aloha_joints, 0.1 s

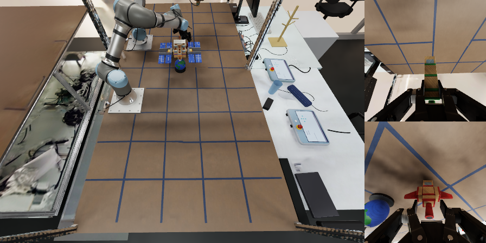R joints 140 -45 71 -114 -121 -84, 484 193 83, 35 -35 -87, 71 71 0, 57. L joints -70 -106 -97 -46 132 119, 591 630 294, 2 71 -71, -100 3 0, 32. Camera 434 -1131 991, -1 49 -87, 100 -1 -1
[-1.227, -1.857, -1.698, -0.799, 2.307, 2.079, 0.36, 2.451, -0.781, 1.244, -1.990, -2.114, -1.470, 0.65]

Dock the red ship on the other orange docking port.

[-1.227, -1.857, -1.698, -0.799, 2.307, 2.079, 0.00, 2.451, -0.781, 1.244, -1.990, -2.114, -1.470, 0.20]
